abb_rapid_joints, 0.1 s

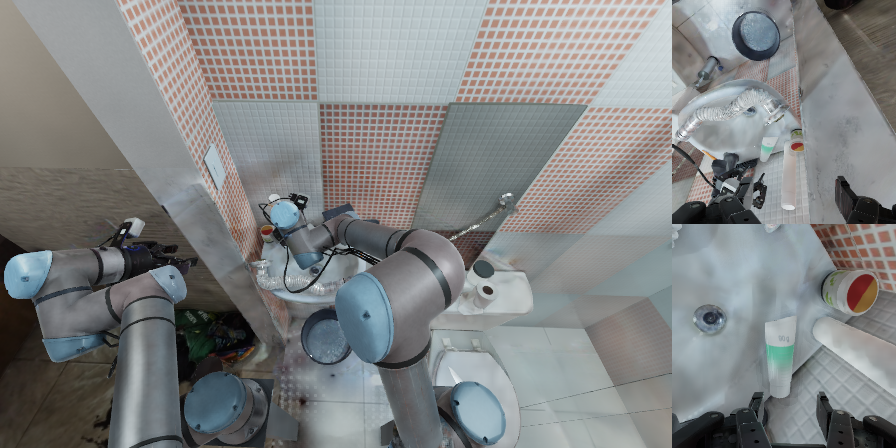R joints 125 -59 96 -156 -108 78, 577 174 120, 55 0 -83, 61 69 40, 50. L joints 120 -120 133 -128 -127 52, 318 440 305, 61 -35 -71, 50 87 0, 75. Camera -78 17 940, 63 2 -78, 3 -100 0
T_ROB_R: MoveAbsJ [124.9,-59.1,96.3,-155.7,-108.4,77.5], vmax, fine, tool0;
T_ROB_R: g_MoveTo 50.3;
T_ROB_L: MoveAbsJ [119.9,-120.4,132.5,-128.2,-127.1,51.5], vmax, fine, tool0;
T_ROB_L: g_MoveTo 74.7;

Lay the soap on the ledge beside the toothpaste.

T_ROB_R: MoveAbsJ [127.9,-70.7,104.9,-152.2,-109.9,79.2], vmax, fine, tool0;
T_ROB_R: g_MoveTo 50.2;
T_ROB_L: g_MoveTo 74.8;
